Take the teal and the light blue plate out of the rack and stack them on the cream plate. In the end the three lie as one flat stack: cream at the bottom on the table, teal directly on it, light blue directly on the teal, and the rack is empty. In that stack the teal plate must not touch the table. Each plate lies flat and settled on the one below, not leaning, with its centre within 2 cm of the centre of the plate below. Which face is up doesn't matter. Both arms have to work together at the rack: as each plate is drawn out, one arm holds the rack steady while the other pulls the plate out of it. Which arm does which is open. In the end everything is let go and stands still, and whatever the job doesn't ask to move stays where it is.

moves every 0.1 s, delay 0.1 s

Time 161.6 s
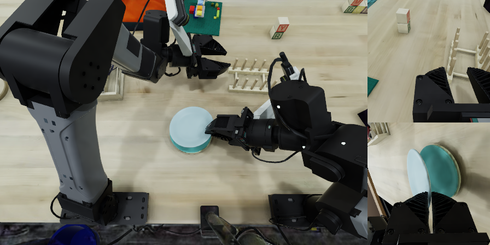C569 R514615287427563528560578480004 L530612340596522515516497401038

R500509500
R499507501
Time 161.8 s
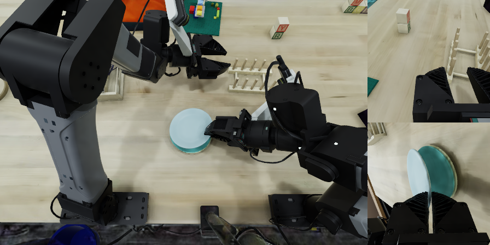C569 R514618287428563527560577480004 L530612340596522515516497401038

R498506503
R498508502
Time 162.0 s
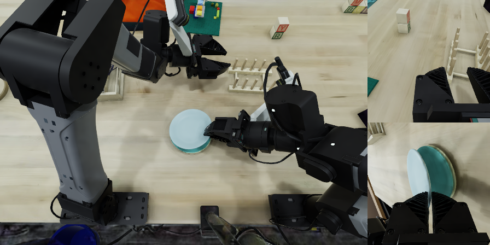C569 R514618287427563527560578481004 L530612340596522515516497401038

R499509501
R499507501
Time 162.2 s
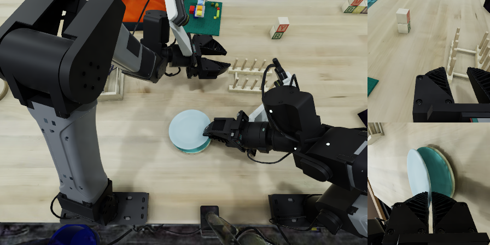C569 R513620287427563527560578481004 L530612340596522515516497401038

R500505501
R500502502
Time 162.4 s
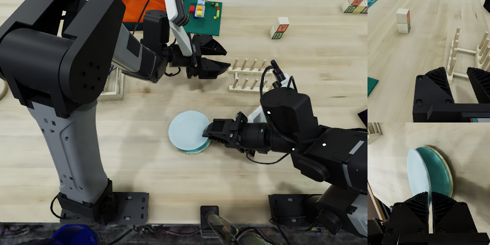C569 R513621287427563527560577481004 L530612340596522515516497401038

hold
hold
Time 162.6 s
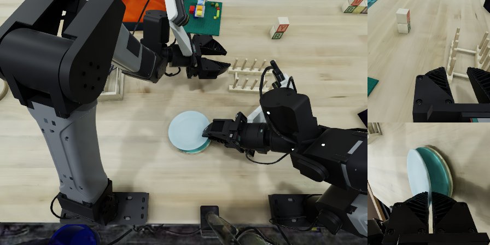C569 R513621287427563527560578481004 L530612340596522515516497401038

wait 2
R501500503
R501500504
R501500504500501500514
